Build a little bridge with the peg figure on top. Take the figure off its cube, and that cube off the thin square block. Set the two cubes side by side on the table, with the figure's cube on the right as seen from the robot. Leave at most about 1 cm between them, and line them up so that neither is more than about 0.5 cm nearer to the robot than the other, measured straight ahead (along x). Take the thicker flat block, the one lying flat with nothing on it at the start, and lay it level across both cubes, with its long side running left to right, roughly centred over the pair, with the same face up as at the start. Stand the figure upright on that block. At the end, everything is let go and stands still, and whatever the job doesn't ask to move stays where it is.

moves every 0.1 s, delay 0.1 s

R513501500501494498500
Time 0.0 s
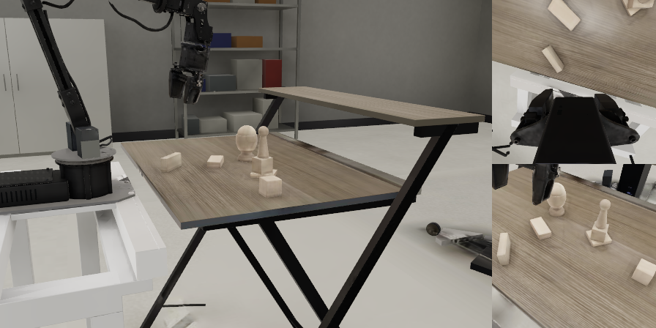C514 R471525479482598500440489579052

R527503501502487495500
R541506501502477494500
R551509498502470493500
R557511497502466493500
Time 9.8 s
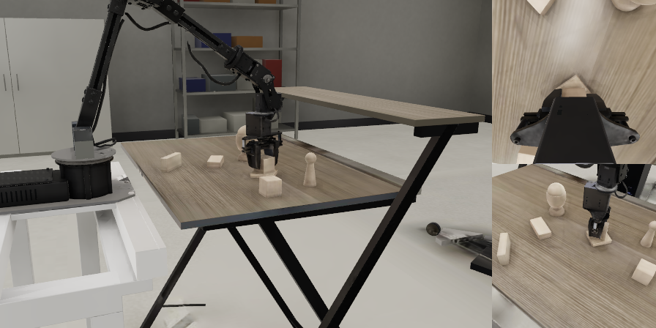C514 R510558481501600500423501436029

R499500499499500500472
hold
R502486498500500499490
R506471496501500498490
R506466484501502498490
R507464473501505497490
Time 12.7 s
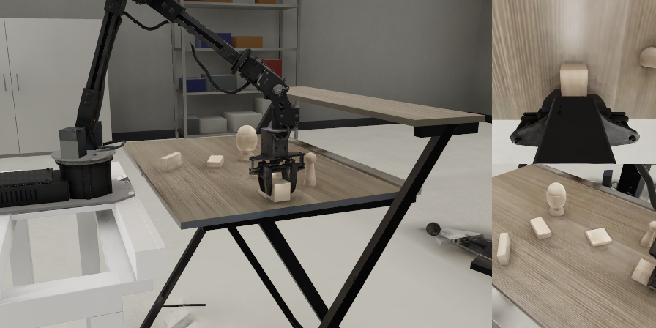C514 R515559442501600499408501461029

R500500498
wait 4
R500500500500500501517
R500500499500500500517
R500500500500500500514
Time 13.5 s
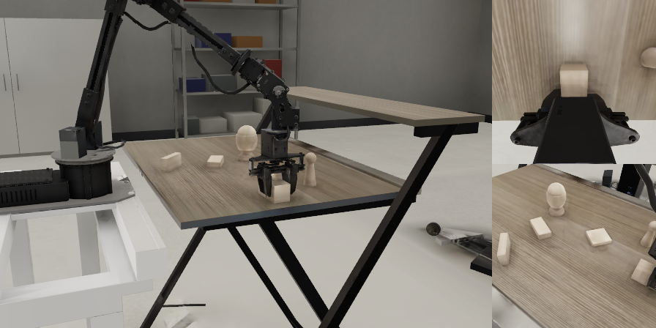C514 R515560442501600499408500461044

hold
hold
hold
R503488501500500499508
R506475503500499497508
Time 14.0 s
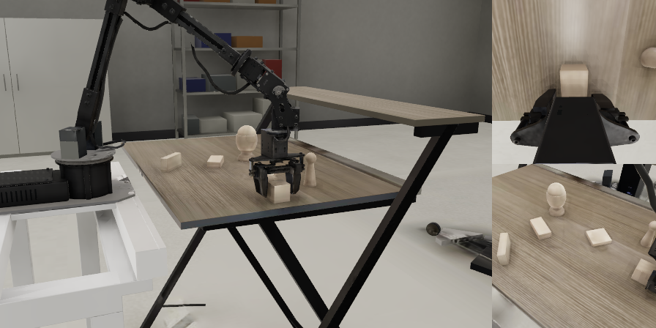C514 R515560442500600499408499461047

R501469508500501498505
R498464511500503498500
R485473526500505500500
R474482539500507502500
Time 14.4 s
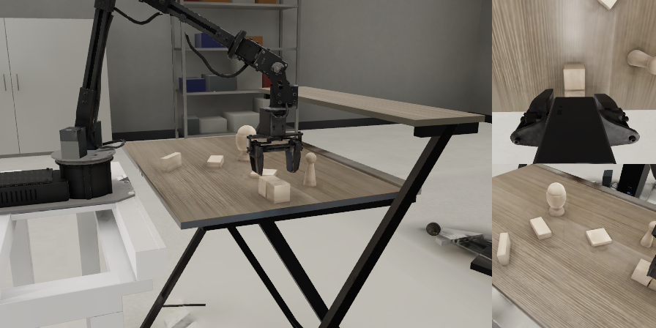C514 R514548446501600499406501467051

R471490554500508500500
R473496561501511496500
R469498567501511497500
R467499570502511499500
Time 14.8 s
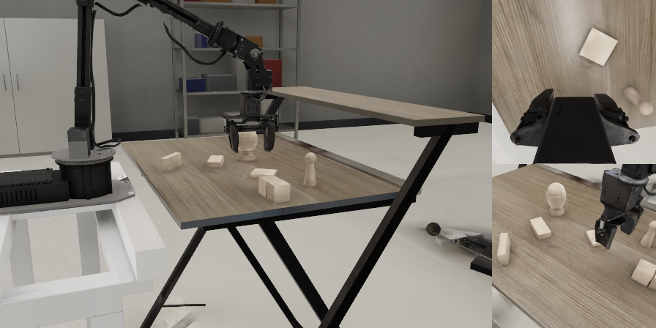C514 R501546470500600499401500486051

R467499568501510501500
R469499565499510502500
R476505557501508500500
R482511551503506498500
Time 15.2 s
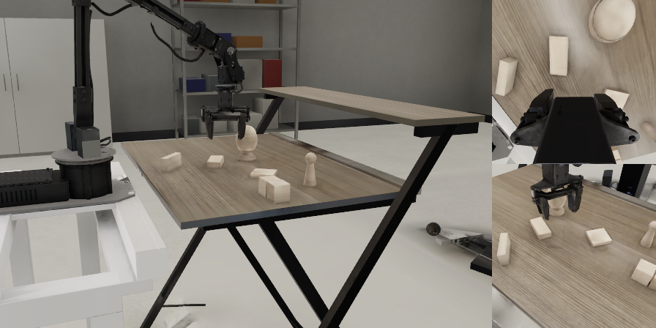C514 R489546496500600499400500502051

R485521528501504500500
R487527511499501502500
R492522502
R495518499
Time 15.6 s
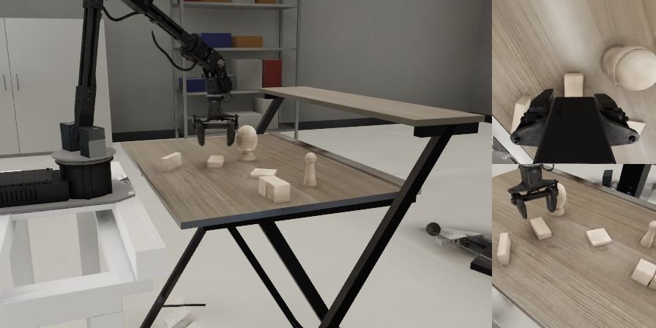C514 R485554503500600499400500506051

R500508499
R501501497
R501500498
hold
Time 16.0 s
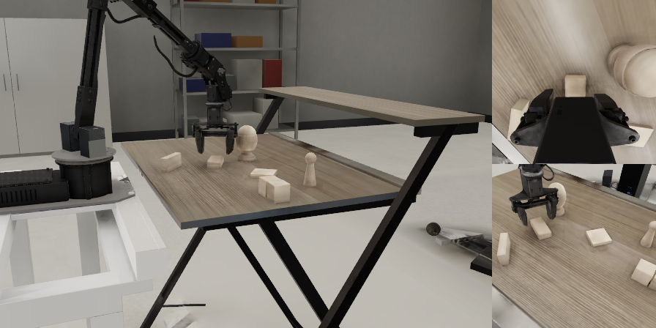C514 R485556503500600499400500506051

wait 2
R498505500
R498510499
R499512498
R500513498499501501500
R500511499
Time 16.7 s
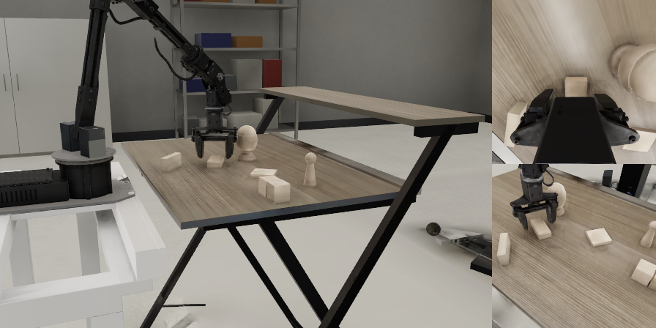C514 R485560503500600499400500506051

R499509500
R500504499500500500460
R500500500500499500460
R500500500500499500462
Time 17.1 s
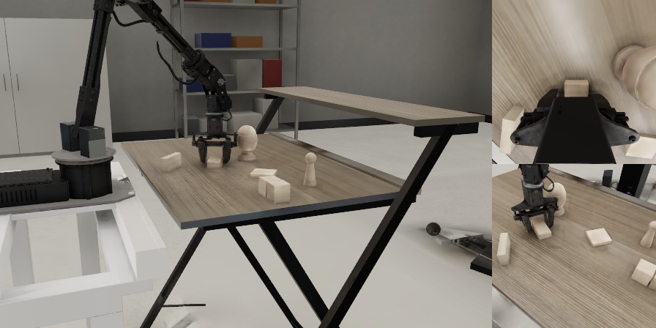C514 R485561503499600499400499506028

R500500500500500500473
R500500500500500500473
R500500500500500500473
R504491500501500499490
R507482500502499498490
R508481483500496500490
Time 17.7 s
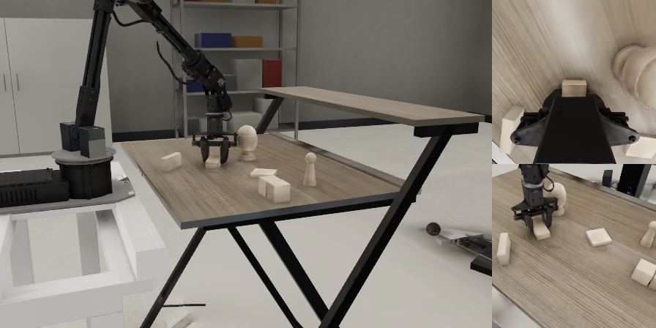C514 R484560502499600498400499505028

R509480468499494502490
R517478452499493501490
R524476443500491500490
R534473436501490498490
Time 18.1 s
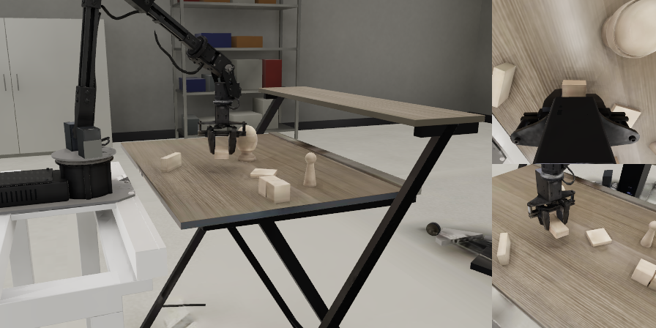C514 R494550483498600498401498487028

R541472432501488497490
R539483432500489498490
R535495432500490500490
R530503441499492499490
